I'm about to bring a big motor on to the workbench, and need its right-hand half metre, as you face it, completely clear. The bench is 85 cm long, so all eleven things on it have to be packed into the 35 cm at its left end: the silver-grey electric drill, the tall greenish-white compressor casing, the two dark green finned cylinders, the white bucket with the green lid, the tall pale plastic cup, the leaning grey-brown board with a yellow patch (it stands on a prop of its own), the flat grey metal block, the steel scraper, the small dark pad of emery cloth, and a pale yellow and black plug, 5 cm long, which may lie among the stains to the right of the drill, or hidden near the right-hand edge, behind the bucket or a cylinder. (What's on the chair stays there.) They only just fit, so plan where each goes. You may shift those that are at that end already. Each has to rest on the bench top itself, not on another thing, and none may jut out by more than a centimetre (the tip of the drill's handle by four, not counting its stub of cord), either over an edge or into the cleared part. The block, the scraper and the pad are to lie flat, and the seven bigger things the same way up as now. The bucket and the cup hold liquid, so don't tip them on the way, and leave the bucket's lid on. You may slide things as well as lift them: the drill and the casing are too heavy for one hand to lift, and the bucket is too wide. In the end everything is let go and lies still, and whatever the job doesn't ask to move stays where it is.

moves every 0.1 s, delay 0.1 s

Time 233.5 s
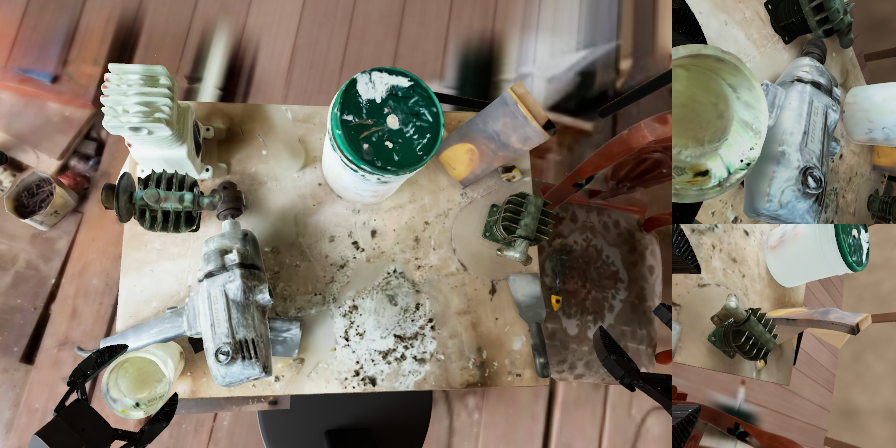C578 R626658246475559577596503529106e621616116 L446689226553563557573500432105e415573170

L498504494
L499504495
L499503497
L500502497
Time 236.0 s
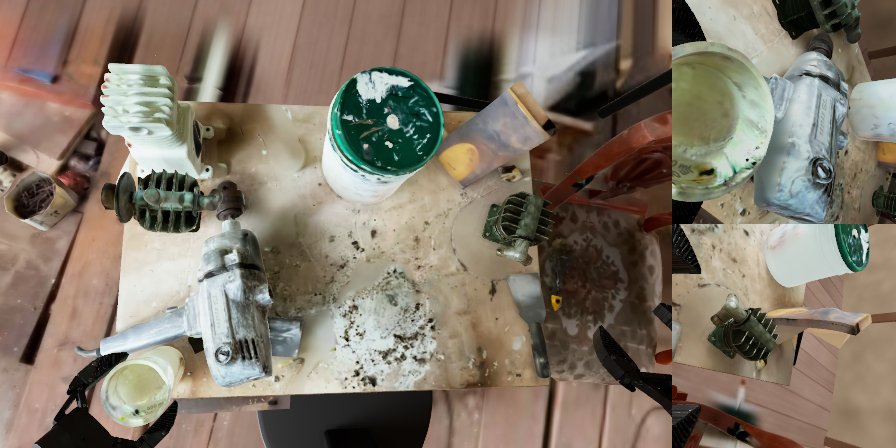C578 R626658246475559577596503529106e621616116 L446691222553564555573499431105e415573169

hold
hold
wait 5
R500504511497503500500 L493491493
R501507522494506500500 L486482486
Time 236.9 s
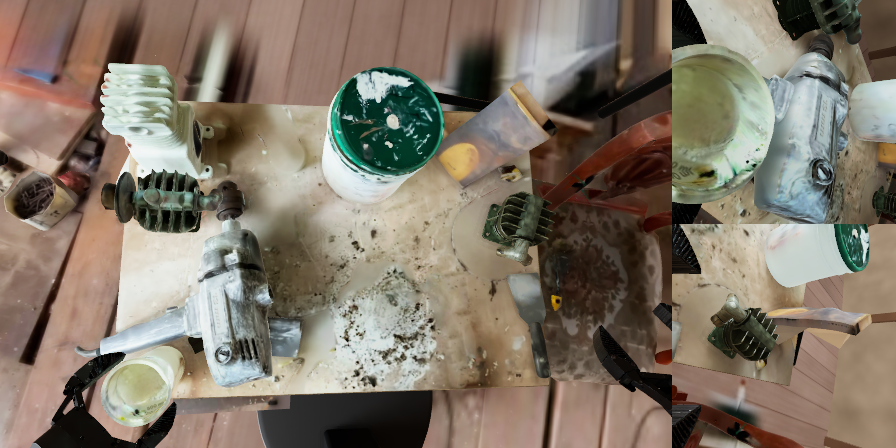C578 R627660247477562575597504526106e624620121 L445689222554564555572499431105e416572168

R499504532494507499500e532542550 L481479481
R499504535494508499500e529546564 L480479480
R500503533494506499500 L478476487
R500502532495506500500 L477473492
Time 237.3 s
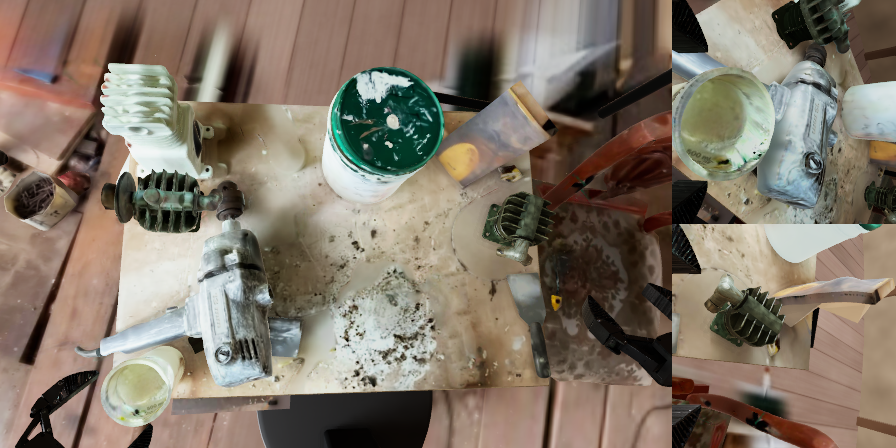C578 R628665257486571569599506514106e633634139 L438679216554564555572499431105e417565165

R499499527498505500500 L482478497
R500501529496506500500 L486483509
R504508530492508500500e534497551 L488484520
R503511535489510500500e535494558 L489484527
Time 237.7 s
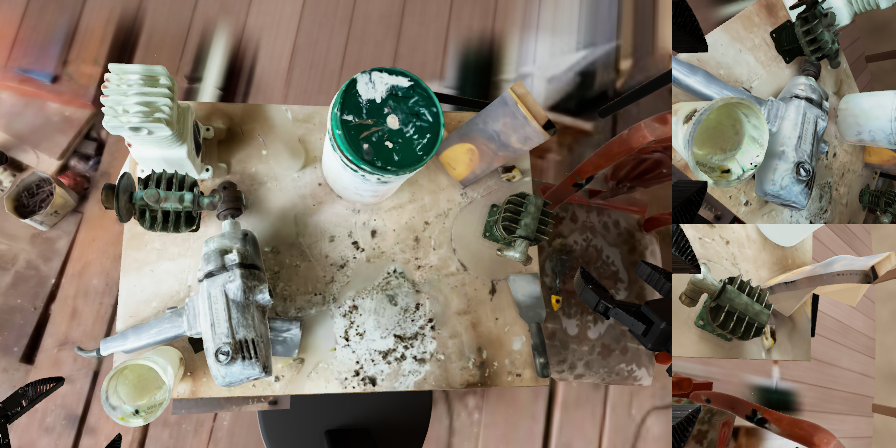C578 R627666267491574566600506506106e640640160 L431671219553564555573499431105e419559163

R501513538488512500500e539486558 L489486528
R495517537485514500500e539480557 L489487529500498501500
R490521531484514499500e530479556 L488488529499495501500
R480520518486511499500 L489489528498492501500e503486507
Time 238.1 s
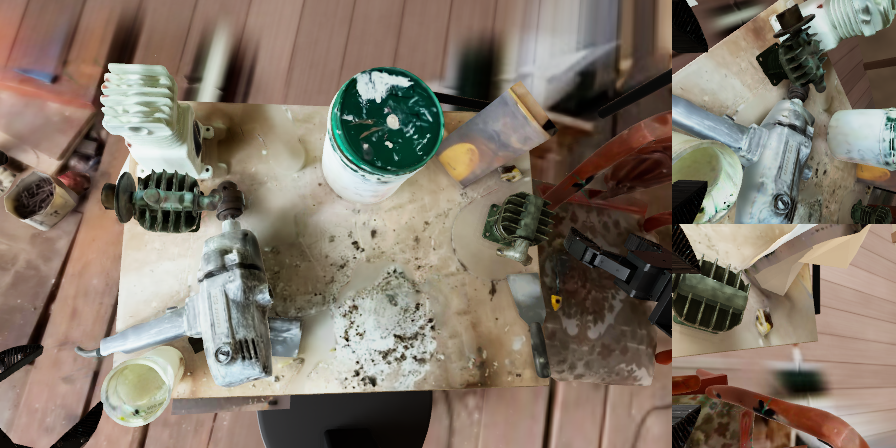C578 R626671281503585553599506486106e650636179 L426665231550565557575499434105e420555164

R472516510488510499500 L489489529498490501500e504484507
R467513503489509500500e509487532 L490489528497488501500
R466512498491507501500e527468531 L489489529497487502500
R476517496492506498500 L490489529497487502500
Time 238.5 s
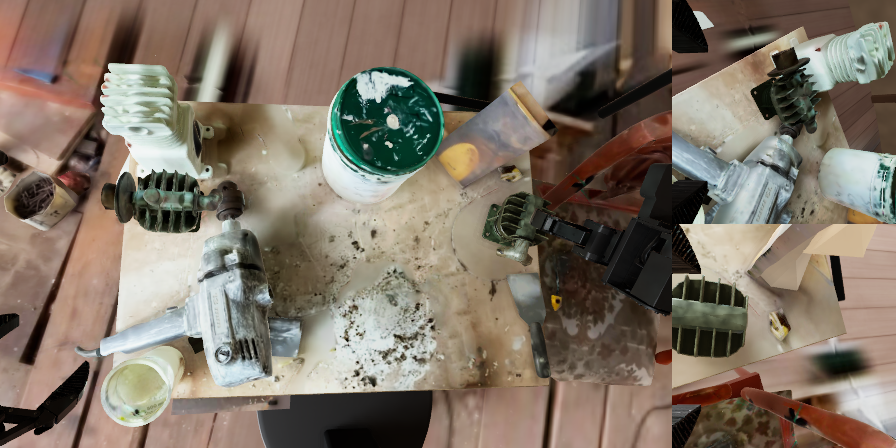C578 R615677283509592538595503470106e654632193 L420661244538568563586499449105e422549166

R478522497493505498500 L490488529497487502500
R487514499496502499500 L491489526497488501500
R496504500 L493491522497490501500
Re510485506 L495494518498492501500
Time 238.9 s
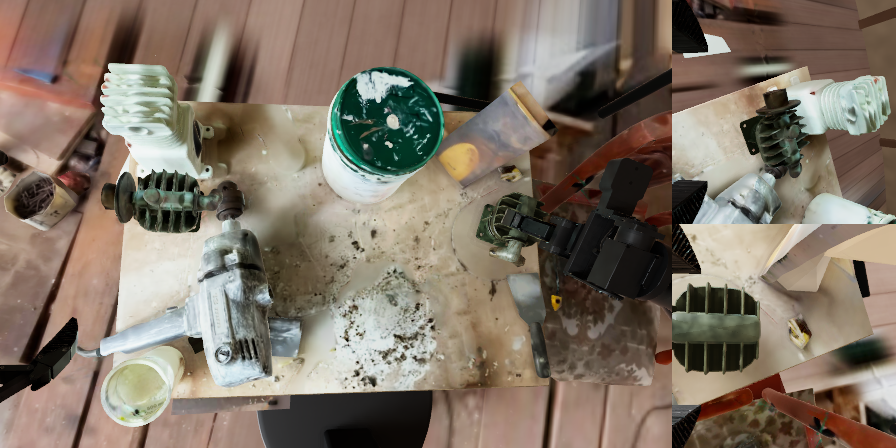C578 R609682282512594532594500466106e658626200 L416657255525571565594499466105e424544166

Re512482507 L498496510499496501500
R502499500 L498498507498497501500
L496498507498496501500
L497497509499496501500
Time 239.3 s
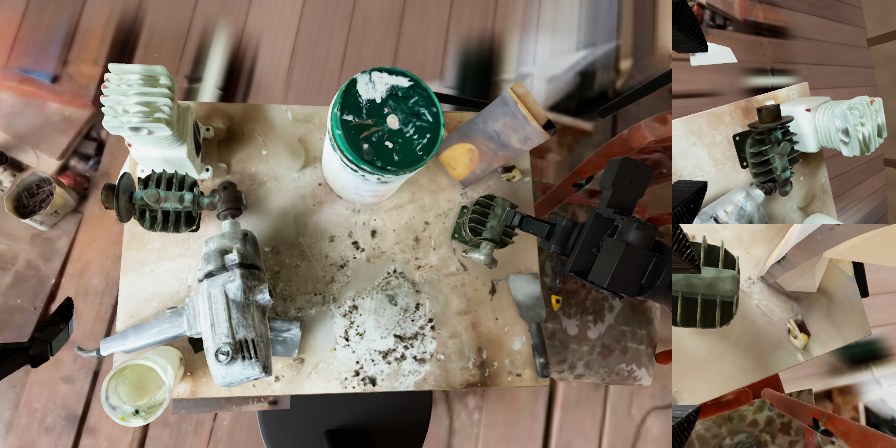C578 R609682282511594532594500466106e660622202 L415655259520573566596499472105e424543167

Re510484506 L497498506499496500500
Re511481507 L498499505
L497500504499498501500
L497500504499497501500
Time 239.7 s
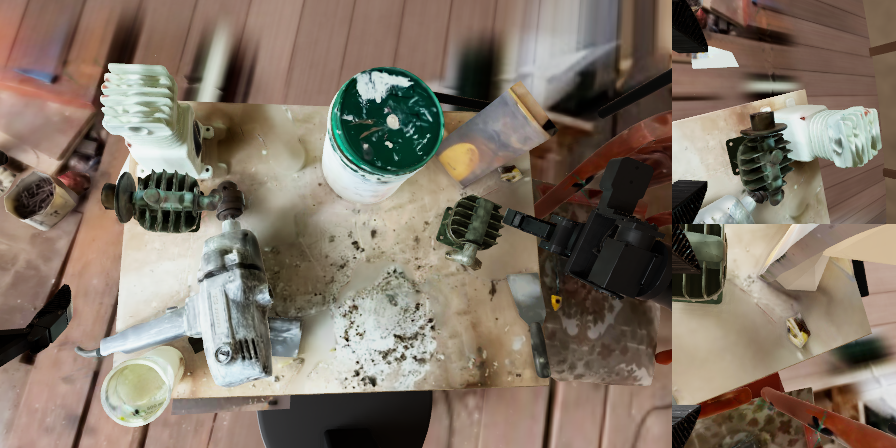C578 R609682282512594532594500466106e662619203 L414654262517573566597499476105e424542168

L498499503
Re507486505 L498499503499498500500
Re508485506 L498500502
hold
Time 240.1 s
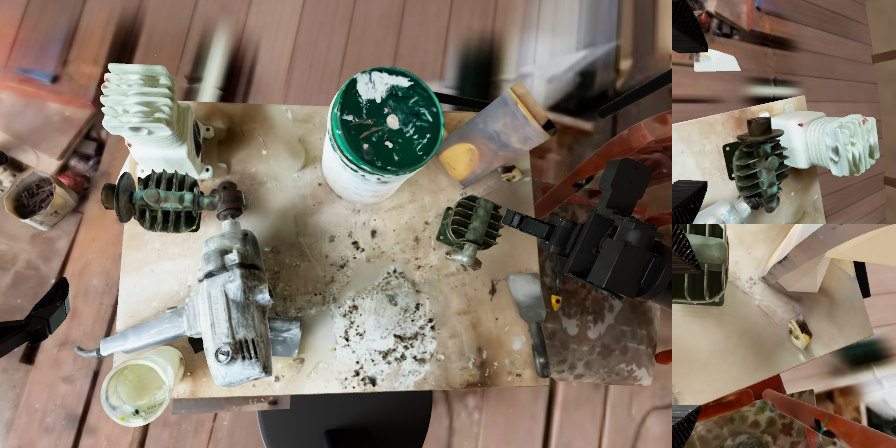C578 R609682282512594532594500466106e663617204 L413653263515574566598499479105e425542168

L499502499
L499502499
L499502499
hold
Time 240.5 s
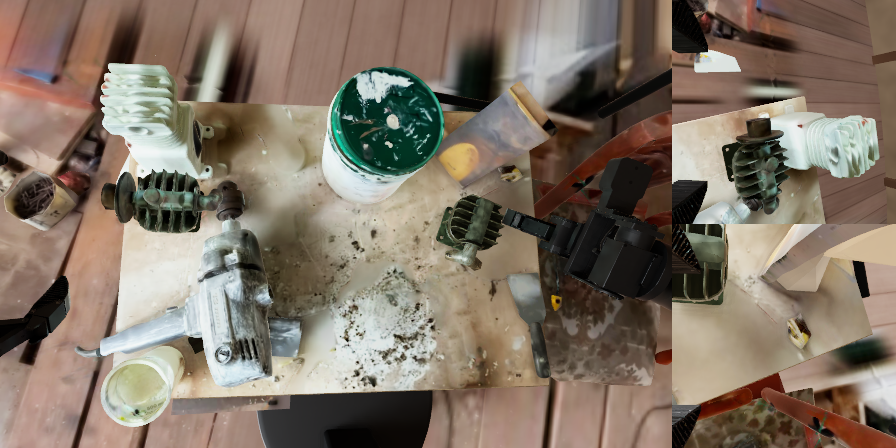C578 R609682282512594532594500466106e663616204 L413653263515574566598499479105e425542169

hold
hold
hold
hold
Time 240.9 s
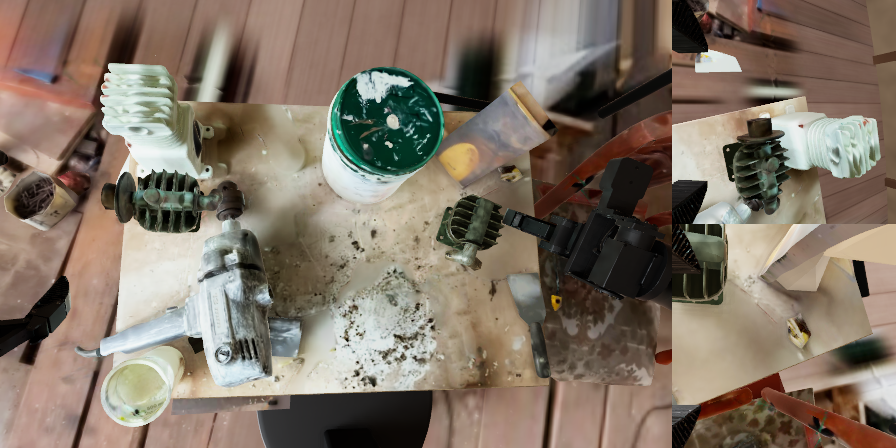C578 R609682282512594532594500466106e663616205 L413654263515574566598499479105e425542169

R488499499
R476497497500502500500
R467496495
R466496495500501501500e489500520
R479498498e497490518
